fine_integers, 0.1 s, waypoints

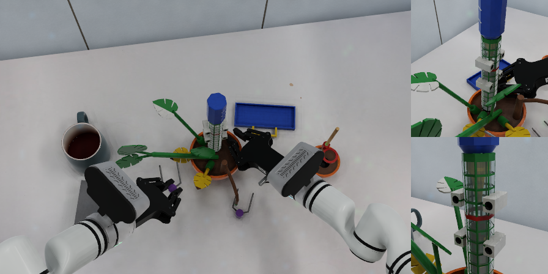R 458 -74 66, 73 57 -38, 62 -79 1, 16. L 349 54 131, 47 -58 -67, -78 -62 -2, 15. Camera 102 23 1030, 35 -4 -94, -11 -99 0
45849,-7429,6582,-22134,-7714,-14948,1598,34901,5395,13101,23303,-11361,10561,1527

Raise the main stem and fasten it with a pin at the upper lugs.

46129,-7203,6432,-22160,-7622,-15002,1343,34877,5390,13098,23300,-11356,10548,0
